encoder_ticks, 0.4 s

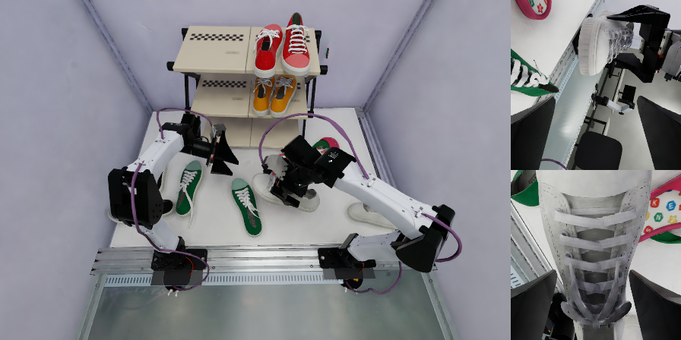R joints 45 78 75 -62 -10 -20, 184 -91 184, 16 42 -89, 92 -38 -1, 79. L joints -9 100 81 -63 71 -6, 269 100 218, -11 -94 -33, -8 -32 94, 88. Camera -113 16 849, 50 1 -86, -1 -100 -1
2560,2934,2900,1338,1930,1826,79,1945,3185,2966,1328,2851,1982,88

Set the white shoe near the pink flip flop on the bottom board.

2568,2923,2932,1364,1897,1821,39,1942,3167,2956,1324,2893,1987,88
